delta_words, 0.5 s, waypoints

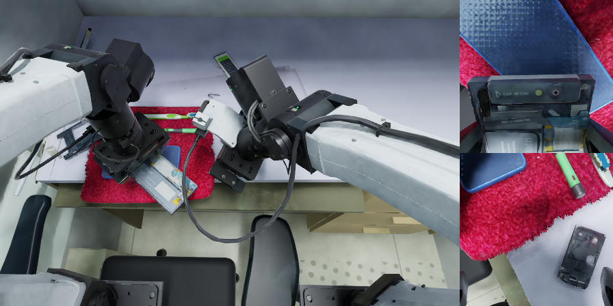R -8 481 213, -44 87 21, 42 -1 91, 96. L -172 489 198, -1 100 -4, 65 4 76, 70. Camera 569, -1 91 41, 100 1 0

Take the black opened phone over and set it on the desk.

R right 58 up 20 away 14 tipaway 7 cw 11 tipleft 13 open 1 L right 117 down 5 away 86 tipaway 2 ccw 4 close 12
